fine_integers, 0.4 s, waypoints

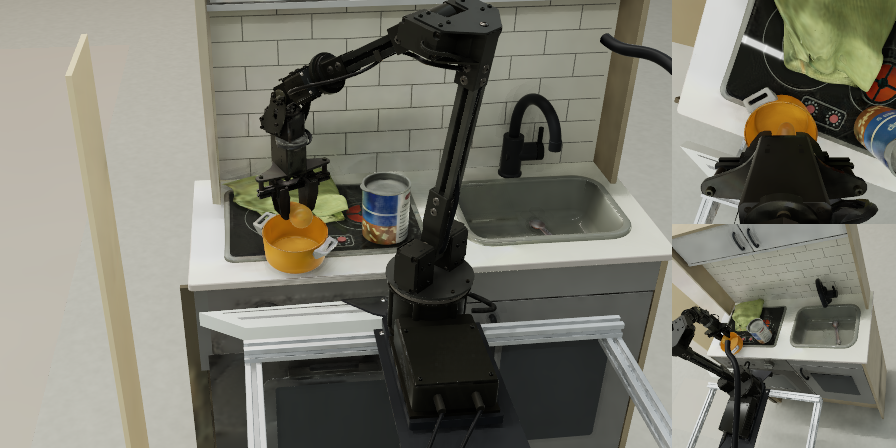R 177 142 140, 5 0 -100, 39 -92 2, 26. Camera -827 203 719, 85 -10 -52, -11 -99 0
17655,14158,14036,30637,6183,811,2616

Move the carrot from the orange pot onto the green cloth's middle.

28086,13981,14019,30441,7468,348,0
